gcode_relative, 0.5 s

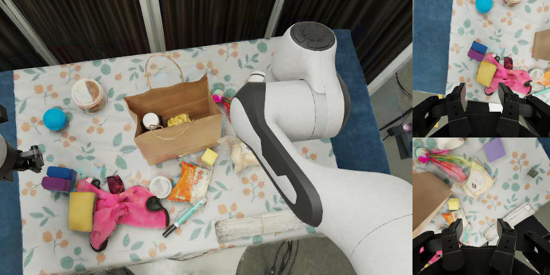R 451 -187 261, -17 11 -98, -59 -81 1, 51. L 377 318 323, 0 0 -100, 26 -97 0, 48. Camera 203 -45 1143, 26 -1 -96, -6 -100 0

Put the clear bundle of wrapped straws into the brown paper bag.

T1 G91 G1 X-96.5 Y-59.9 Z-78.4 A3.2 B3.6 C-26.6 S50.6
